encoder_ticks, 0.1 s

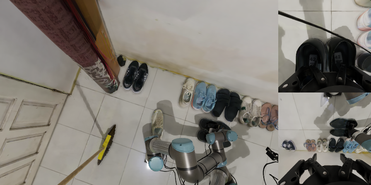R joints 45 -127 111 -96 -70 -42, 373 -360 423, 49 -1 -87, -1 100 -2, 88. L joints 28 -70 109 -130 -90 29, 376 -119 51, 0 0 -100, 100 0 0, 74. Camera 303 536 1481, 14 5 -99, 32 -95 0
2556,598,3312,960,1249,1570,88,2366,1256,3293,571,1022,2372,74

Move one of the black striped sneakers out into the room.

2556,598,3312,960,1249,1570,88,2366,1228,3274,619,1022,2372,74
